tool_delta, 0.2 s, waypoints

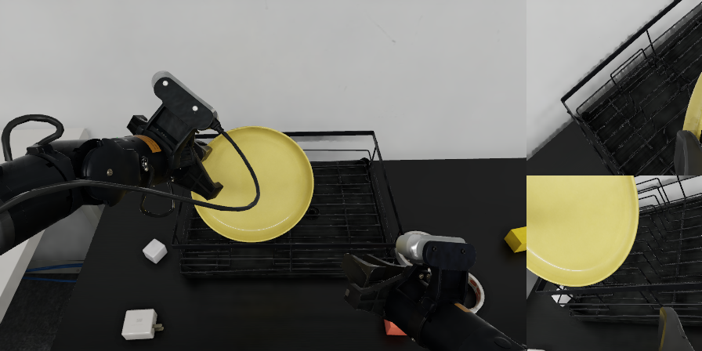R 108 454 254, -46 40 80, 84 49 24, 27. L -103 369 391, 31 61 73, 73 33 -59, 3. Camera 679, -3 73 68, 100 4 0

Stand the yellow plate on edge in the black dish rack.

R520507497503509485501 L519483511509507514497
